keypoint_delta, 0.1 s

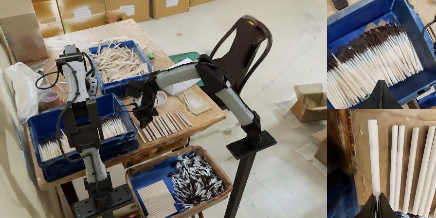R -99 927 918, -22 97 -10, 86 24 45, 5. L -293 710 857, 0 91 40, 100 0 -1, 0. Camera 981, 0 67 74, 100 0 0

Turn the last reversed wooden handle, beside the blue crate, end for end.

R496520500508504504500500499 L500500500501500500501500500
